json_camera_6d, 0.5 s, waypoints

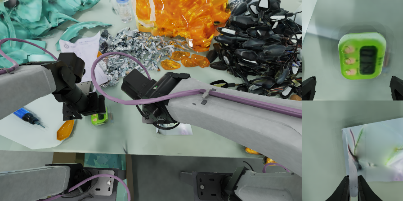R 29 51 504, 4 21 98, 100 -1 -4, 8. L -219 48 540, 3 43 90, 98 -20 6, 85. Camera 567, -2 -41 -91
{"right": {"position": [0.029, 0.051, 0.504], "rotation": [-0.006, -0.977, 0.211, 0.999, -0.015, -0.041], "gripper": 0.008}, "left": {"position": [-0.219, 0.048, 0.540], "rotation": [-0.203, -0.880, 0.430, 0.979, -0.195, 0.064], "gripper": 0.085}}

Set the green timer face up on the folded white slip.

{"right": {"position": [0.071, 0.045, 0.495], "rotation": [0.143, -0.975, 0.172, 0.988, 0.130, -0.085], "gripper": 0.000}, "left": {"position": [-0.209, 0.061, 0.580], "rotation": [-0.172, -0.895, 0.412, 0.985, -0.168, 0.048], "gripper": 0.084}}
